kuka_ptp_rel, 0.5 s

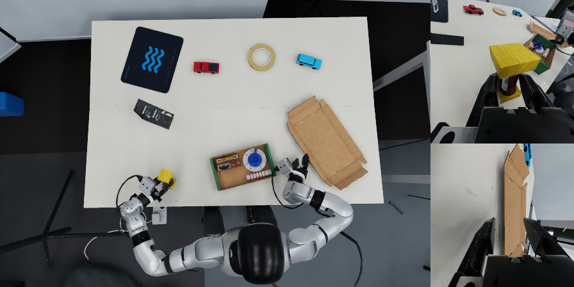R joints -43 -64 61 -29 78 58 -80, 280 -232 50, 76 -40 -52, 29 -50 82, 48. L joints 21 69 23 11 -56 13 -67, 218 294 98, 59 -67 -45, -61 -74 29, 32. Camera 224 109 1222, 11 0 -99, -4 -100 0

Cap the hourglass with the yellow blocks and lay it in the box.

R: GRIP(47.8)
L: PTP_REL {A1 -25.50, A2 9.61, A3 -21.82, A4 -0.21, A5 6.02, A6 9.53, A7 -8.11}
L: GRIP(0.0)
